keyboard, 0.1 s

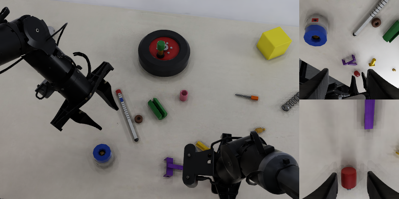R 159 691 174, 0 100 3, 12 -3 99, 38. L -99 575 282, 49 85 -21, 60 -14 79, 48. Camera 722, 0 87 49, 100 0 0

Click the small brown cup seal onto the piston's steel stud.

R> f3 L> x1
